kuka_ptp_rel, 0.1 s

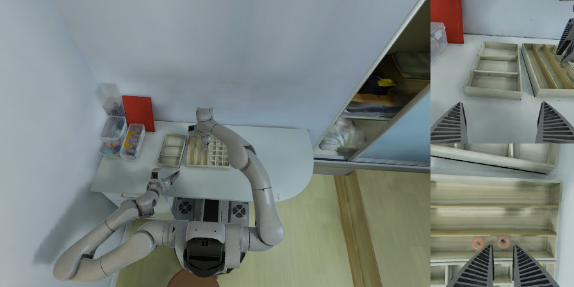R joints 31 12 -130 -50 63 -44 66, 581 59 42, 9 1 -100, 100 3 9, 31. L joints 155 56 -67 -168 -115 31 56, 374 258 68, 78 -4 -63, 0 -100 7, 119. Camera -165 -32 1220, 55 2 -84, 6 -100 1

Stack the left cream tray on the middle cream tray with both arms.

R: PTP_REL {A1 -0.09, A2 0.58, A3 0.16, A4 1.63, A5 0.55, A6 -2.16, A7 0.66}
R: GRIP(26.4)
